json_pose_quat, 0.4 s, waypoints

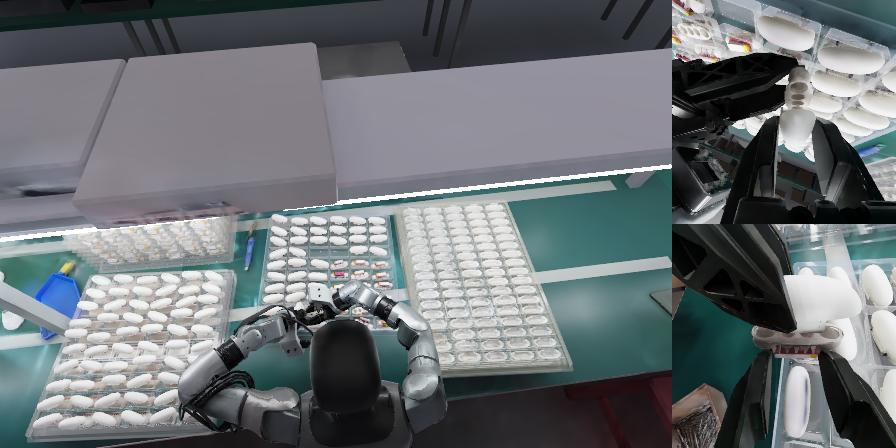R 278 94 90, -15 82 -55, 98 3 -22, 32. L 275 118 130, 50 -27 -83, -2 95 -33, 22. Camera -89 20 1079, 57 -3 -82, -9 -100 -3
{"right": {"position": [0.278, 0.094, 0.090], "rotation": [0.402, -0.647, -0.596, -0.253], "gripper": 0.032}, "left": {"position": [0.275, 0.118, 0.130], "rotation": [0.251, -0.054, 0.954, -0.157], "gripper": 0.022}}

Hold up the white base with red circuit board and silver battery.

{"right": {"position": [0.276, 0.096, 0.092], "rotation": [0.404, -0.644, -0.598, -0.253], "gripper": 0.021}, "left": {"rotation": [0.252, -0.056, 0.953, -0.157], "gripper": 0.015}}
